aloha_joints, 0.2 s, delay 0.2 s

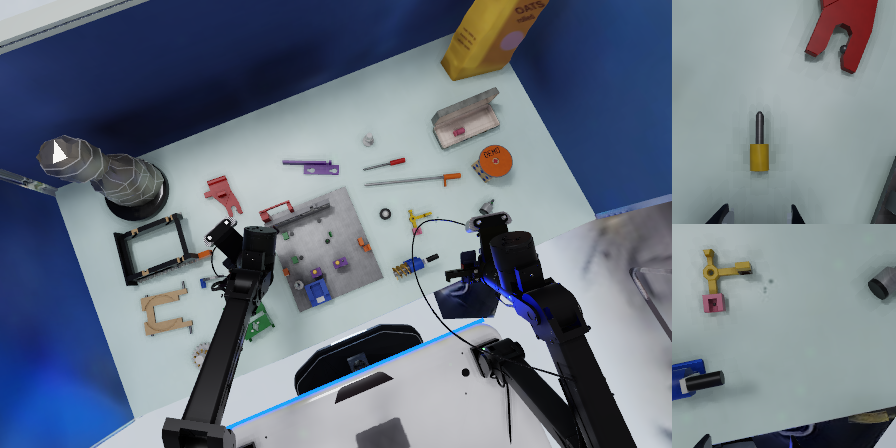R joints -1 62 60 -65 1 11, 238 -312 172, 39 -4 -92, -22 -97 -5, 33. L joints -29 118 89 -40 -24 -49, 439 130 56, 46 19 -87, 40 -92 1, 26. Camera 284 -35 968, 14 -6 -99, -37 -93 0
[-0.500, 2.054, 1.546, -0.696, -0.417, -0.863, 0.29, -0.017, 1.074, 1.044, -1.133, 0.020, 0.197, 0.38]

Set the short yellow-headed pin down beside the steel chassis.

[-0.501, 2.051, 1.547, -0.714, -0.422, -0.865, 0.29, 0.084, 1.006, 1.047, -1.162, 0.046, 0.160, 0.38]
